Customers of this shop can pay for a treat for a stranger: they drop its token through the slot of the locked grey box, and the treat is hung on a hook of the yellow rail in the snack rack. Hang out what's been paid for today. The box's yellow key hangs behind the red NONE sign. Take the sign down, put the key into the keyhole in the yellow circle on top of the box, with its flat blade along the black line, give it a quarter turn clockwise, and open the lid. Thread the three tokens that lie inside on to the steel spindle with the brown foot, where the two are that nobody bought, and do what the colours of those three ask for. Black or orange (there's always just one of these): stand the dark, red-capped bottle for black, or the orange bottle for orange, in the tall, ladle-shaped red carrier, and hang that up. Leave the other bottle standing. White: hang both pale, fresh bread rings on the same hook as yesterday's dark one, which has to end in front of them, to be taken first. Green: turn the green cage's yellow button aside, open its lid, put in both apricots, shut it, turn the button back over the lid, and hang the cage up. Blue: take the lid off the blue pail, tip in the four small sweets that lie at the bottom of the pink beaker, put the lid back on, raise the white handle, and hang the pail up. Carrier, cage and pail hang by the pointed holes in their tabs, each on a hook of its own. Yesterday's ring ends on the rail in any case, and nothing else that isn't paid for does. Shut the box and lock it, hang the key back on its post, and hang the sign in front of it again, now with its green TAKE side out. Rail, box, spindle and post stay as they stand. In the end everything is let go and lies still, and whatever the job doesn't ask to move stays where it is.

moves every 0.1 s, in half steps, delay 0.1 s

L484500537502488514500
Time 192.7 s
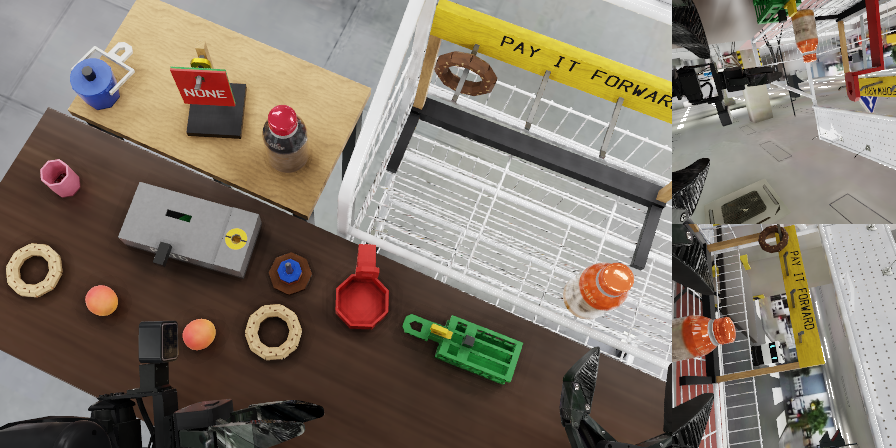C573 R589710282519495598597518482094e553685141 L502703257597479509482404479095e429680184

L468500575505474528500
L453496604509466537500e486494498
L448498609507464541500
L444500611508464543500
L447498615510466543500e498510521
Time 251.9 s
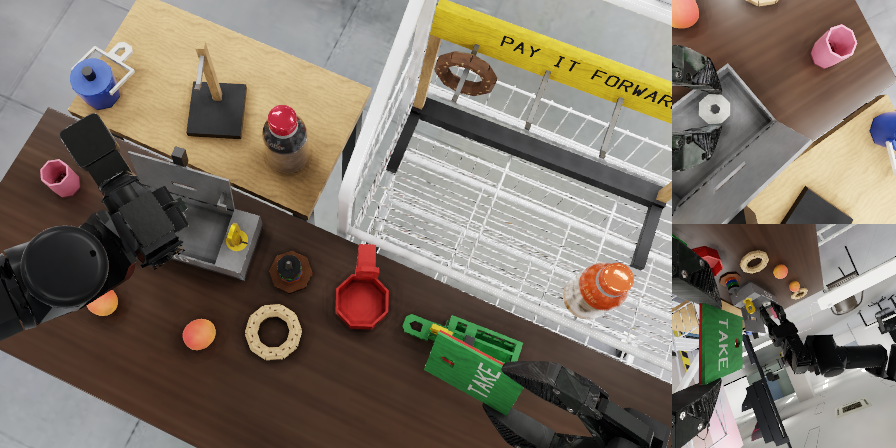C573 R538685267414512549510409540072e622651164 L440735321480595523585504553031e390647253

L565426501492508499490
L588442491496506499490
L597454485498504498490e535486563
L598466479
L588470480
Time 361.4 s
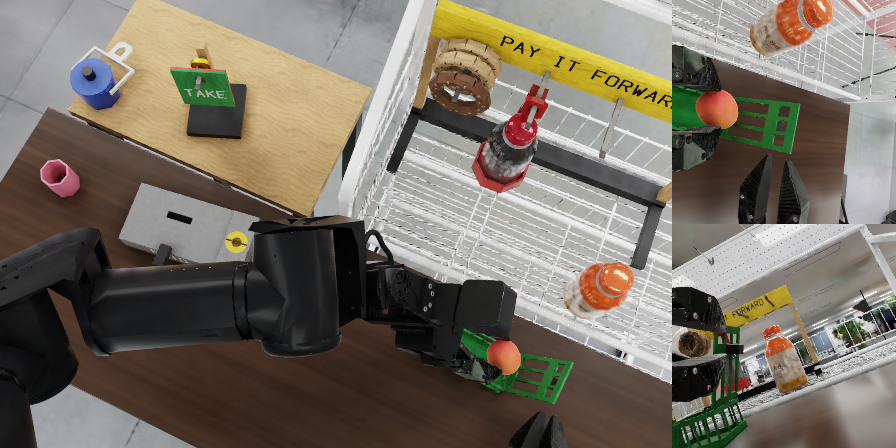C573 R564720260535493593466592520024e577679137 L554730276569571482474501403031e429668271

L493538497
L497526496
L497520496
L499510496500500500514
L497506496500500500511
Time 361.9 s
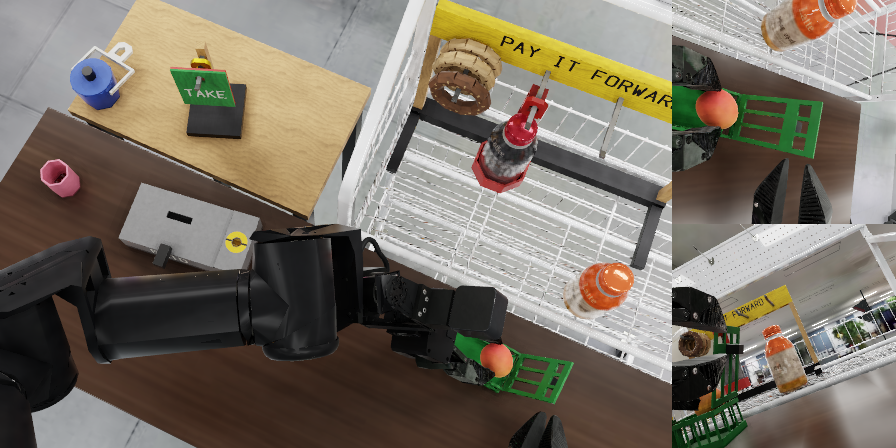C573 R564720260535493593466592520024e577679137 L553735276568571482474500403032e429669270

L498502498500500500508
hold
hold
hold
hold
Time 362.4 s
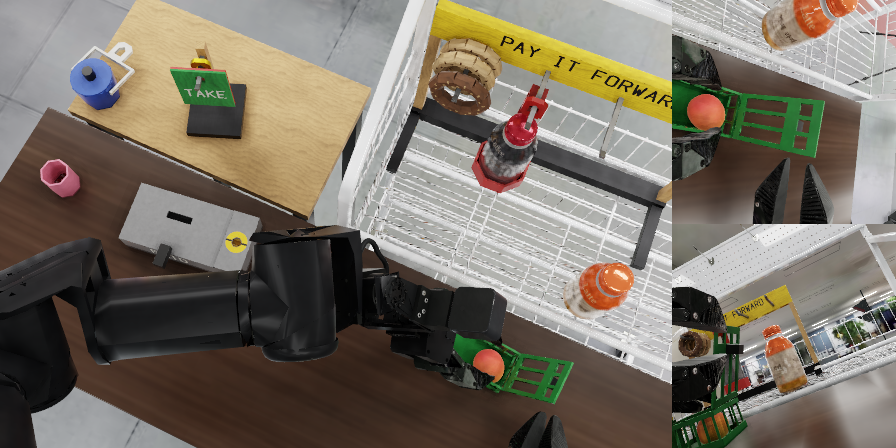C573 R564720260535493593466592520024e577679137 L553736276568571482474500403040e429669270

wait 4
L500476500
L500450500
L491440508498492498500
L478450512494482501500
L435468511489466506500
L404474511485456509500
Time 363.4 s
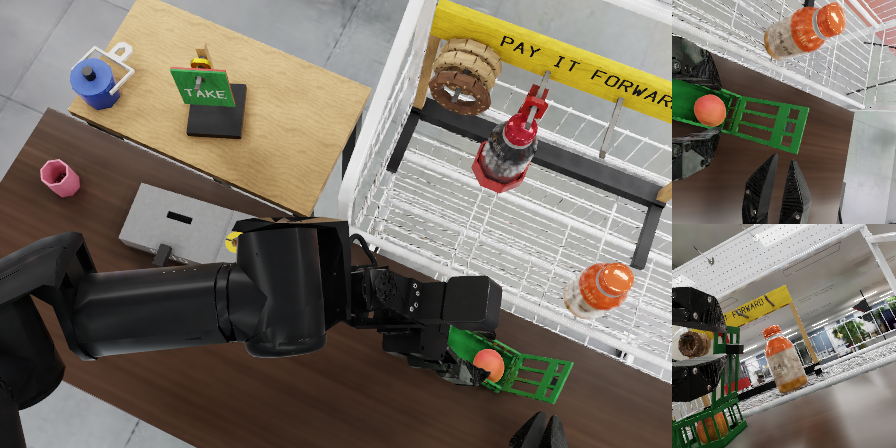C573 R564720260535493593466592520024e577679137 L546725277569572488488495401040e422668267

L381486515484450511500
L379488517483448509500e422512414
L373496518482446511507e429510407
L375500518479446510507
L376502520480446512509
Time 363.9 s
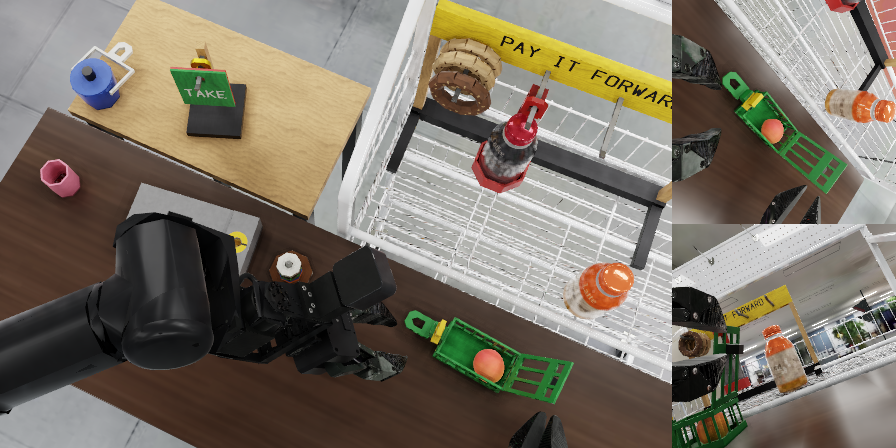C573 R564720260535493593466592520024e577679137 L515723281562578507535481408045e404668249

L372504521480444514506
L373502518480444512508
L372502521478444512506e442454435
L370504521478444514508e450450444
L368506521478444516505
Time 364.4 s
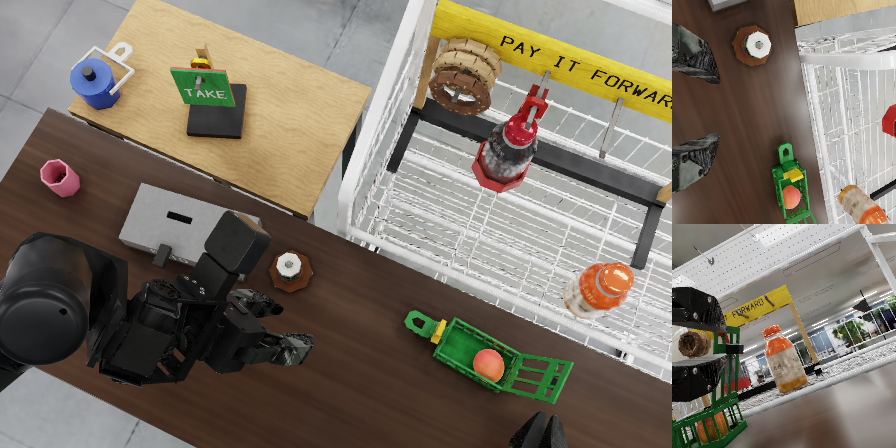C573 R564720260535493593466592520024e577679137 L483723287545587519576473441055e391661232

L369508519476446516507
L372508521476446516505
L372510521476446516506
L371512519476446516500
L374514520477446518500
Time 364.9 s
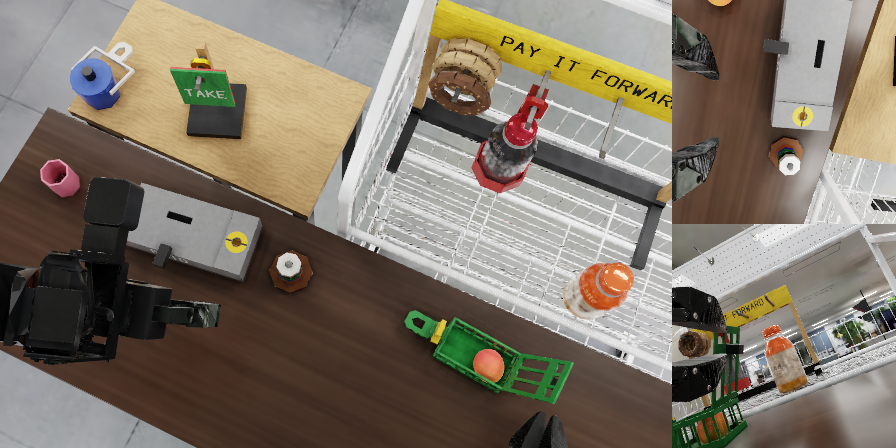C573 R564720260535493593466592520024e577679137 L450725291522596516597479490063e384651224

L376518520475448521500
L389522517477454518500e483460519
L403526515480460516500e484458525
L428532507484470515500
L452536504488476510500
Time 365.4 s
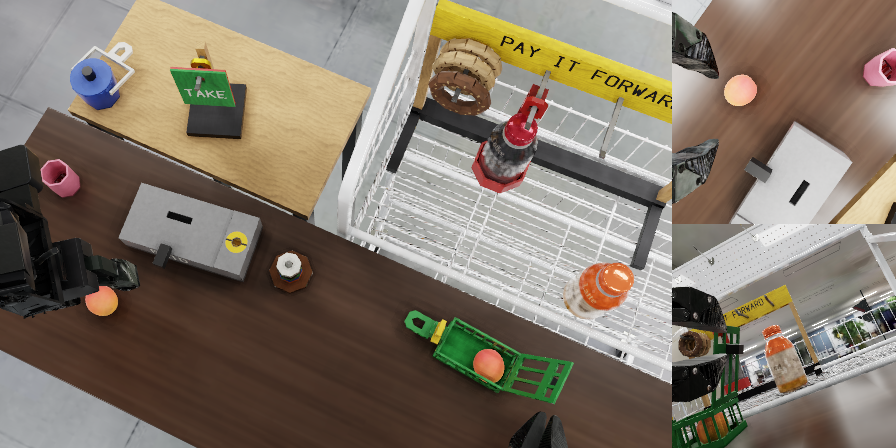C573 R564720260535493593466592520024e577679137 L424731296502600503595497531064e381644226

L482522499493488505500
L494506501e498488511
Le497488507
hold
hold
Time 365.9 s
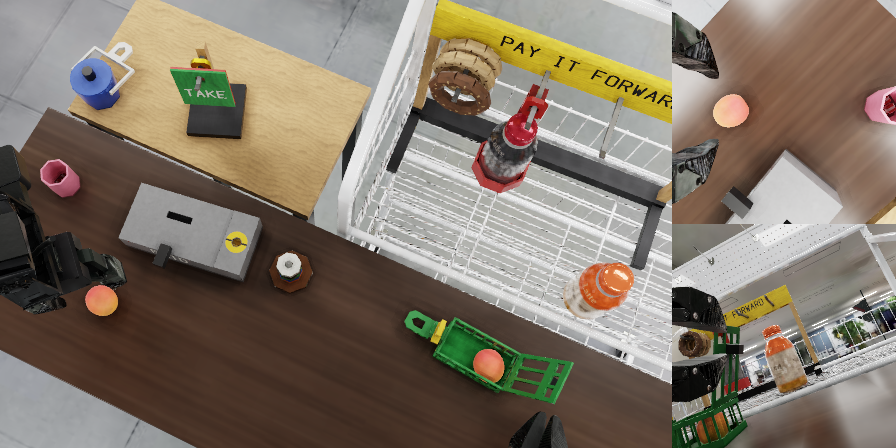C573 R564720260535493593466592520024e577679137 L421734295499600500593501536064e380642229

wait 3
L503524504
L503550504
L500552498
L500540498
L500526500
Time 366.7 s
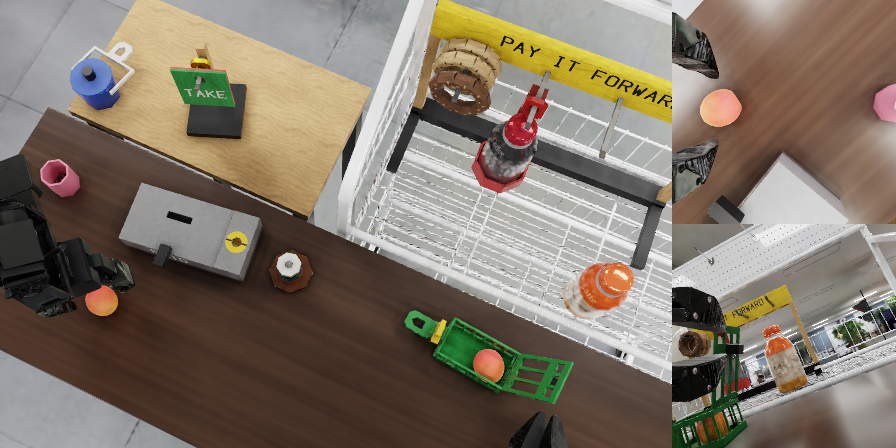C573 R564720260535493593466592520024e577679137 L422743296500600500593500536064e381642232

L498518500
L498508500500500500461
L498502500500500500461
L498500500500500500469
L498500500500500500486
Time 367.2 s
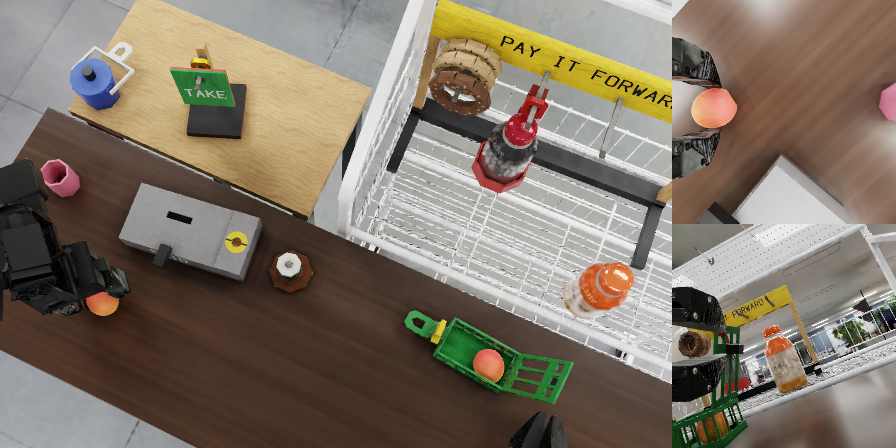C573 R564720260535493593466592520024e577679137 L422745296500600500593500536034e381642233

L498502500500500500495
hold
hold
L500500500500500500506
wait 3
L500484500
L500468500
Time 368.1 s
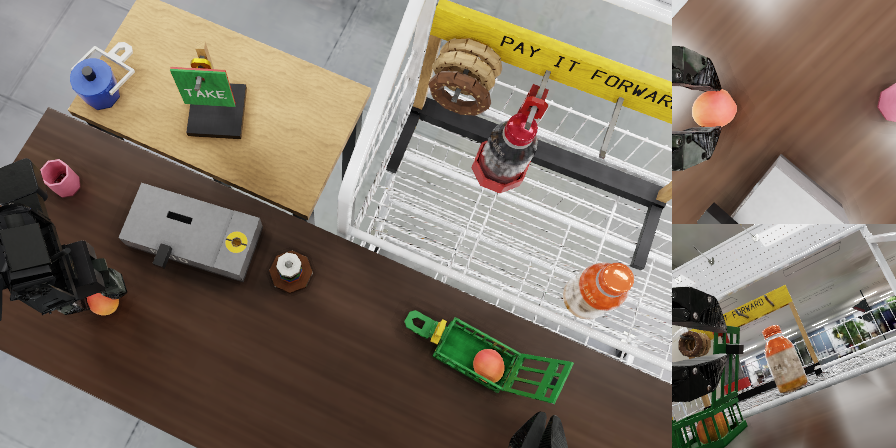C573 R564720260535493593466592520024e577679137 L421744296500600500593500536030e381642232

L510458488504520497500
L518458473506540497500
L529464456508558497500
L537466447510568496500
L545474443510568496500
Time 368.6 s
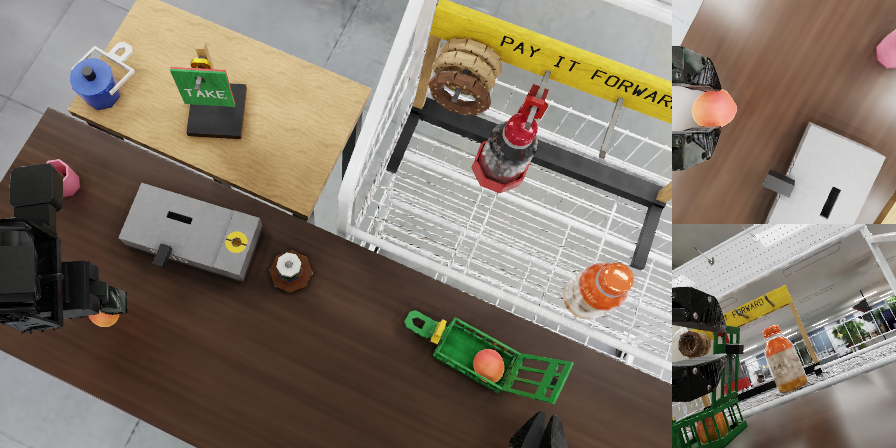C573 R564720260535493593466592520024e577679137 L426735289503600504600497503030e380641229

L548480447510568496500
L552488448508570499500
L557492453508570499500
L566500460510570498500
L567506466510570498500e501478551
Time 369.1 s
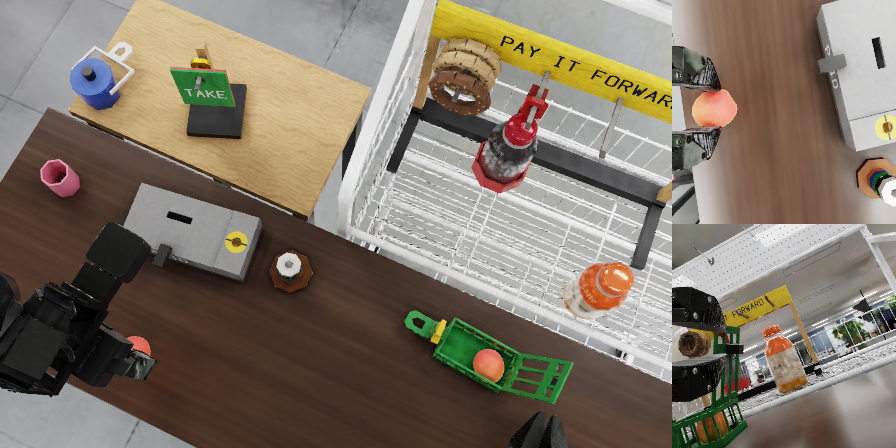C573 R564720260535493593466592520024e577679137 L441732275509599508578498437030e380639232

L572512473510572500500e503452585
L571518475509574503500
L570520480507570503500
L561516489507562503500
L529512489503538506500
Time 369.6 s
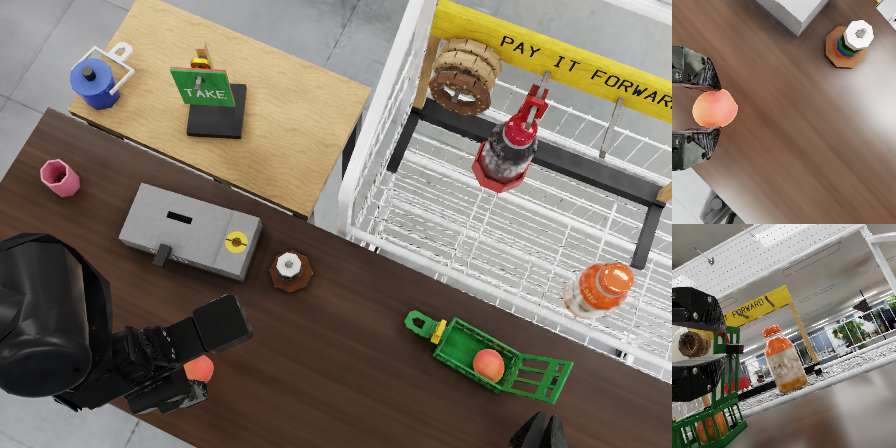C573 R564720260535493593466592520024e577679137 L461736273516598510528505404030e388624257

L528512487503542508500
L556512492505554505500
L575508501509566505500
L579506498509566505500
L588498503507566505500
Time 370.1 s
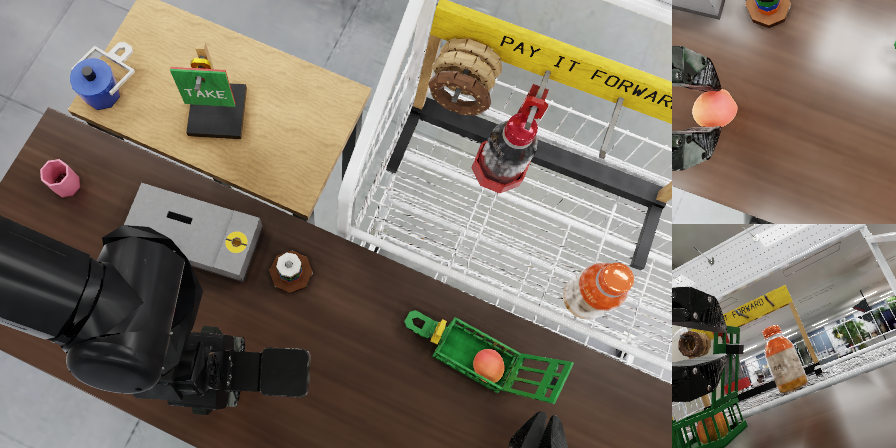C573 R564720260535493593466592520024e577679137 L474738272515598509481512403030e416608284

L592492506507566507500
L604482512509568506500
L614476511510568508500
L619468518510560508500
L623464519508554509500
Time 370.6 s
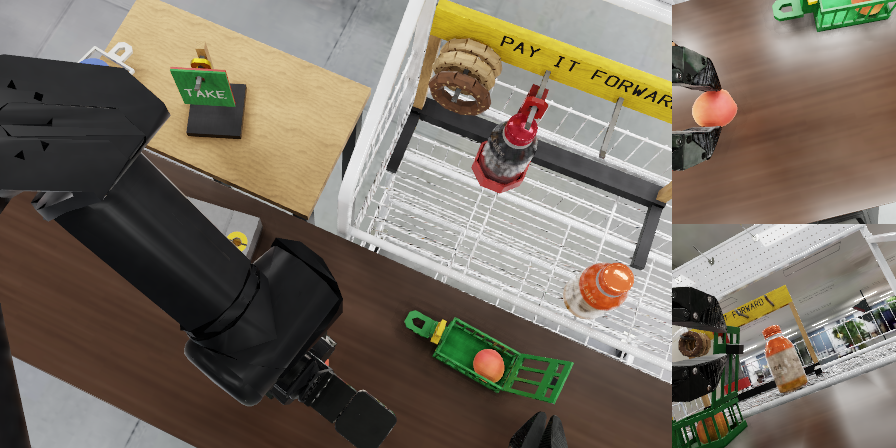C573 R564720260535493593466592520024e577679137 L500733275512599507429513431030e449601293

L623460519503540508500
L623460519501528508500e580486484
L623464521499508508500e567510488
L624470513493494507500
L609486505491484506500
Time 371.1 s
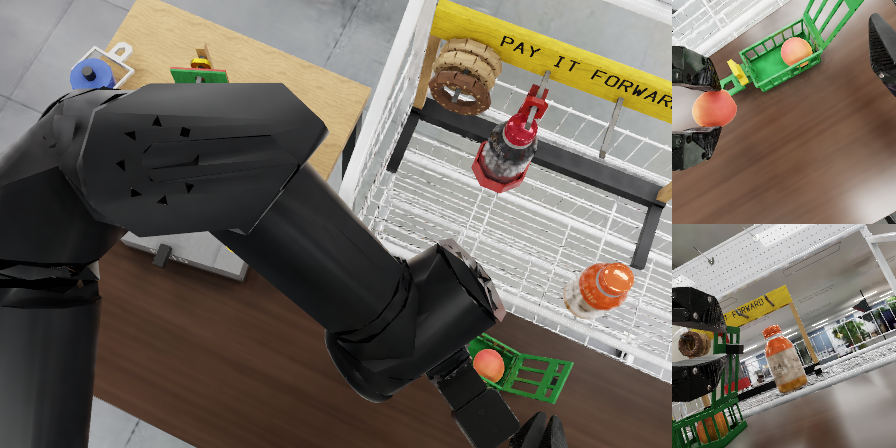C573 R564720260535493593466592520024e577679137 L526725280504600506417507445030e470598290

L591500508492476503500
L557524500492474503500e529572503
L534538498492476501500e512584510
L514532485492486501500
L506510491
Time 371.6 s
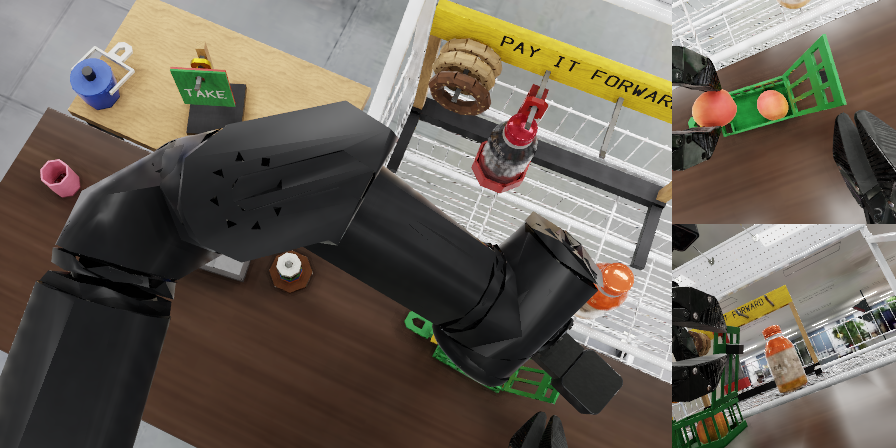C573 R564720260535493593466592520024e577679137 L542728283500600501429501430030e481609288

L505500491
L501500494
L501502494
L501502494
L499502496
hold
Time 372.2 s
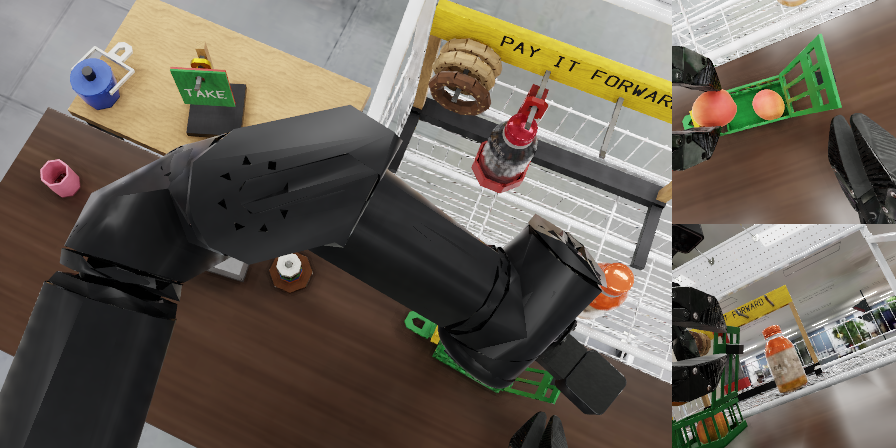C573 R564720260535493593466592520024e577679137 L543728282500600500429500429030e482611288

hold
L500516498
L500532498498498498500
L498538498e493544505
L494534499e491546506
L497524494
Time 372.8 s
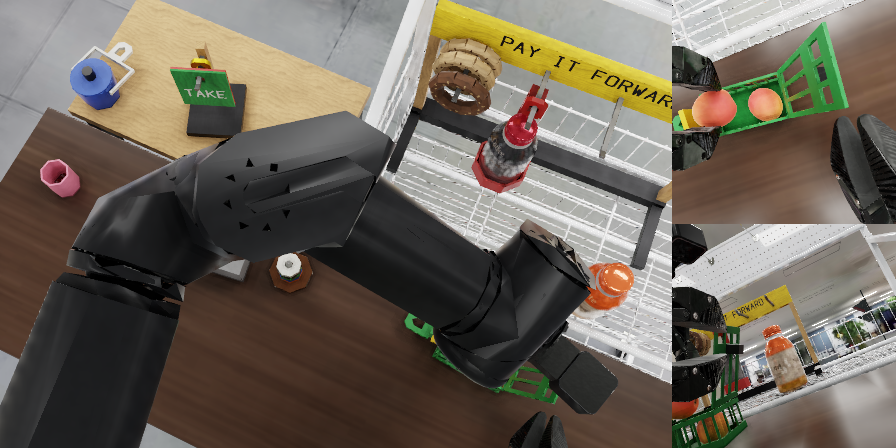C573 R564720260535493593466592520024e577679137 L542735282501600499430500429030e481616289

L500516498
L501506504500500500514
L500504502500500500511e496514501
L500502502500500500508e496514501
hold
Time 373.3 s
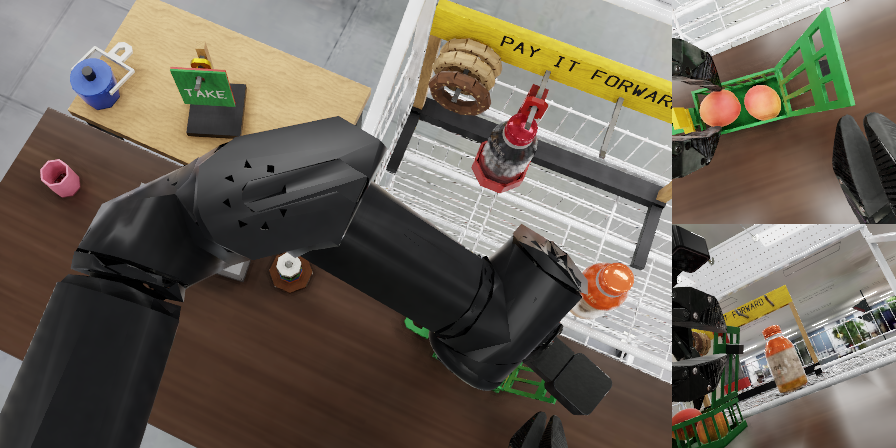C573 R564720260535493593466592520024e577679137 L542737281501600499430500429039e480620289

hold
hold
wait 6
R500506510505500505500 L500474500
R500514520508498513500 L500448500
R503510516506498509500 L495430507504500497500
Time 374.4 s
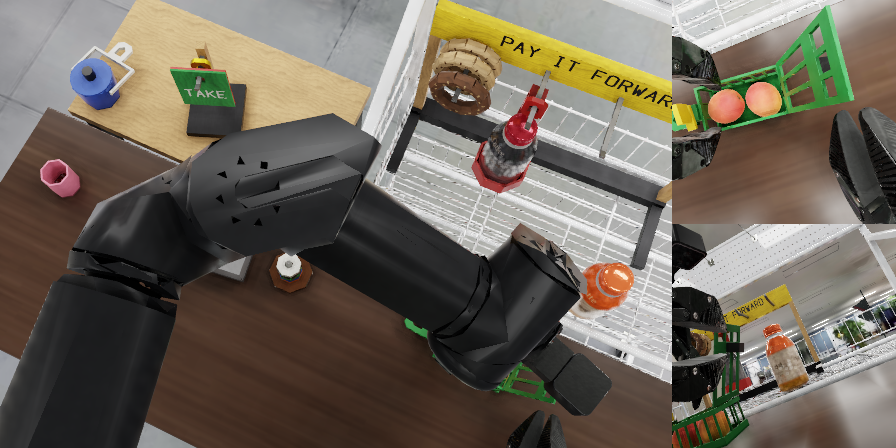C573 R564722261535492593462590522024e576679138 L542732281500600498430499429040e477618290

R503500508 L485428509e462466513
L458436517504502497500e434470520
L437444523
L417452535
L414454542
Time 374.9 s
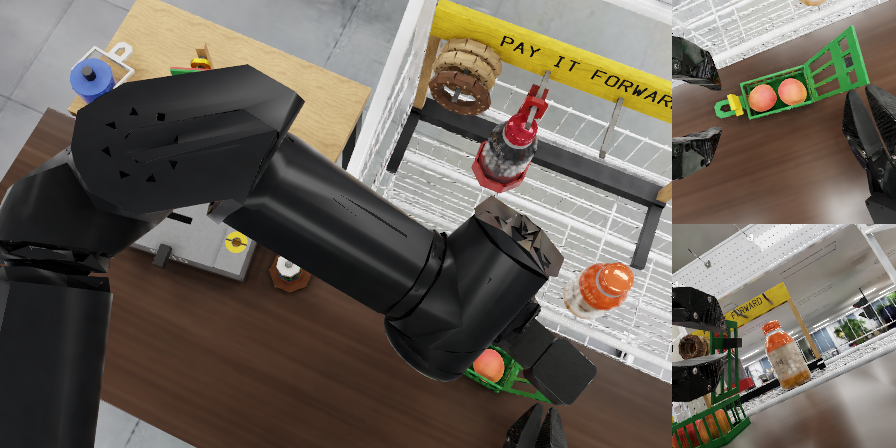C573 R564722262535492593461589522024e577680139 L529717285502600500429501430040e464609293

L425466546498498502500
L441478545
L468490528
L490496510
hold
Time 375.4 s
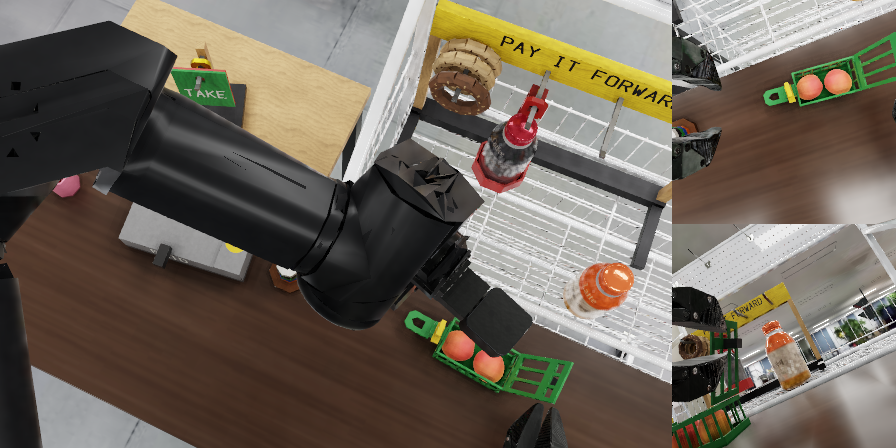C573 R564722262535492593461589522024e576680140 L517712293501600499430500429040e450602294

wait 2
R512502522500502500500
R524502545498504498500
R524496543
R517496526
R506502509500500500483
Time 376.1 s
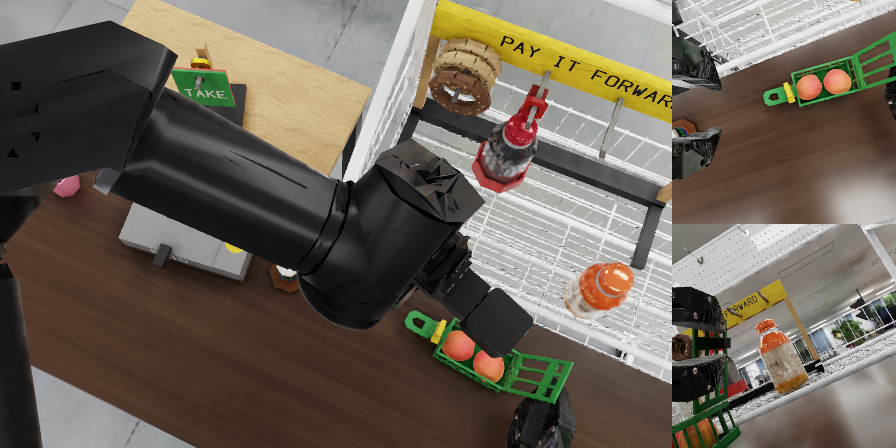C573 R568722269536492593462590522024e576682143 L517712293501600499430500429040e450602294

R502502502500500500483
R500502500500500500487
hold
hold
hold
R500502500500500500504
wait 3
R494496503492500487500
R487492506483500474500
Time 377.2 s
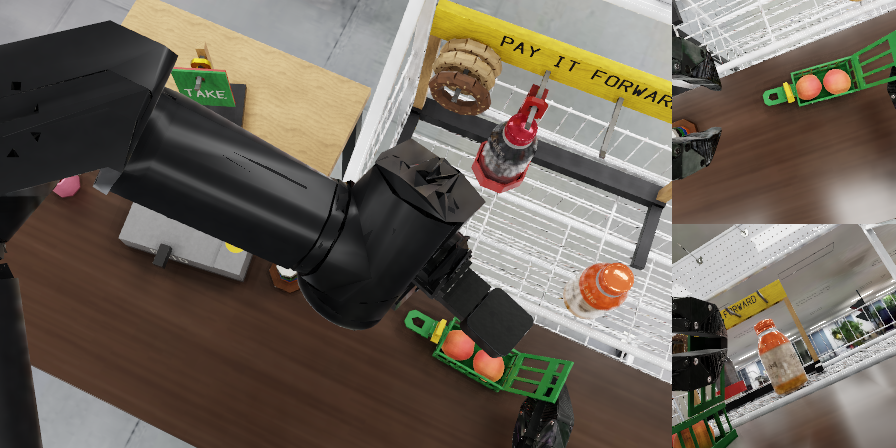C573 R568722270536492593464591522012e576683144 L517712293501600499430500429040e450602294

R483490507481500471500
R481490507483500471500
R476490512477500463500
R470490515472500454500
R466494516471500452500
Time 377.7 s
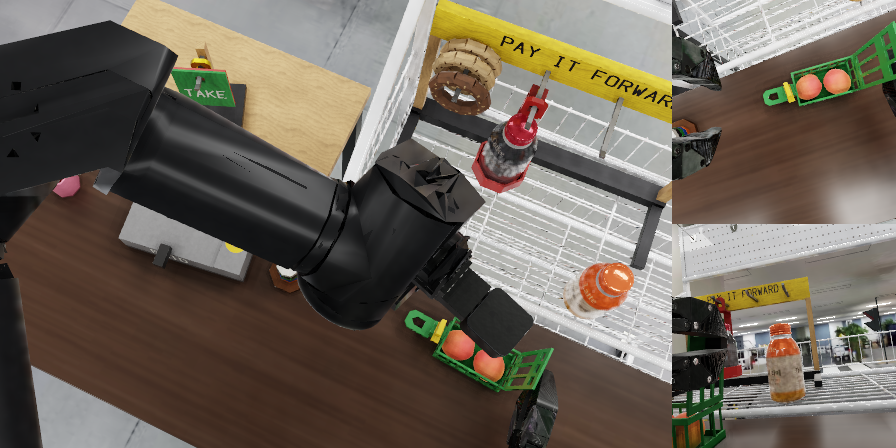C573 R563719272534499594494600503012e573685147 L517712293501600499430500429040e450602294

R467498518471500450500
R465502520471500450500
R465506520473500450500
R467512518473498450500
R469516518471498450500
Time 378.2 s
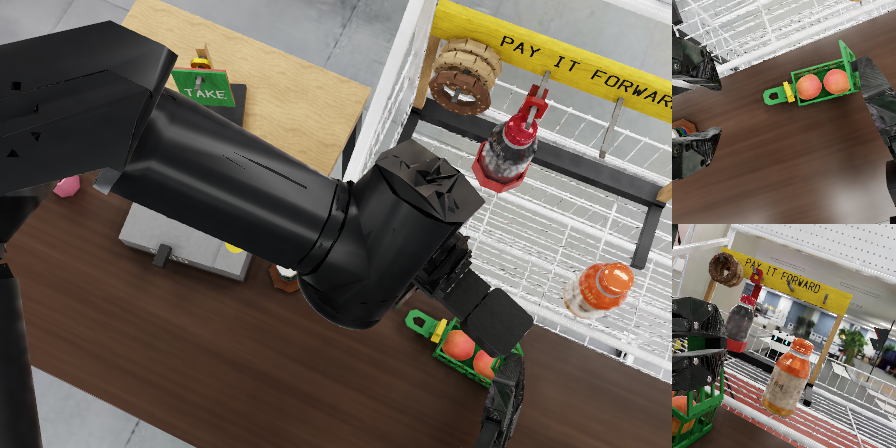C573 R555719277536508593539589477012e570689158 L517712293501600499430500429040e450602294

R475520519471500448500
R477522518471500448500
R480526516469500449500
R482528513469502451500e488504510
R486530513471502450500e488504514
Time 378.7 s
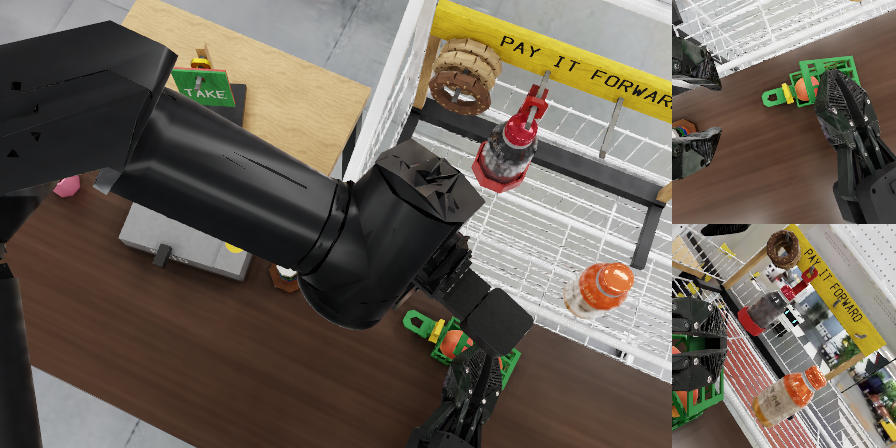C573 R547725281542515590576548456012e567691163 L517712293501600499430500429040e450602294

R486534511471502450500
R491532508474500458500
R495528505478500467500
R496526503481500471500
R496524501483500471500
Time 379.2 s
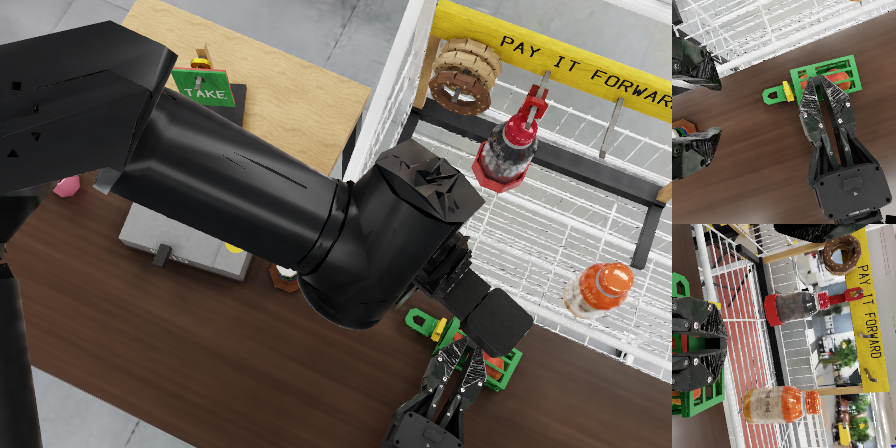C573 R545731283548517586586508450012e565692167 L517712293501600499430500429040e450602294

R498516500489500482514
R500508500495500495514
R500502500500500500511
R498498500500500500505
hold
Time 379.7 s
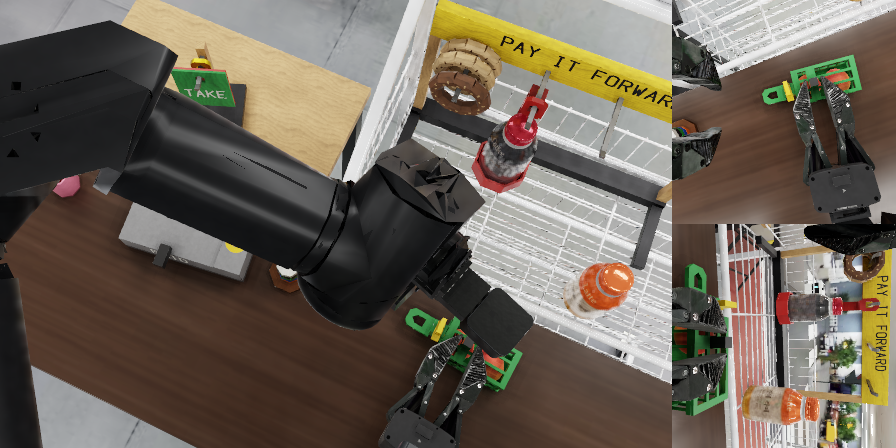C573 R545734283550518585586499449024e565692168 L517712293501600499430500429040e450601294

R498496500
hold
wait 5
R497490492 L516504489494528499500
R491478485 L533508480489558498500
R486472480 L537510491489566498494
